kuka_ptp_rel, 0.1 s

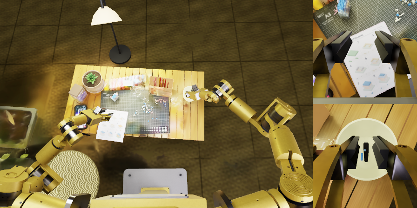R joints -42 64 33 -57 41 54 23, 622 -232 57, 44 16 -88, 35 -94 1, 22. L joints 69 74 -56 -103 -16 84 -18, 471 272 124, 41 -28 -87, -56 -83 0, 38. Camera 71 -33 1379, 34 1 -94, -1 -100 -2

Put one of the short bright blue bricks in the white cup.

R: PTP_REL {A1 0.50, A2 -0.42, A3 -0.06, A4 -0.94, A5 0.34, A6 0.88, A7 0.20}
R: GRIP(25.6)
L: GRIP(39.6)
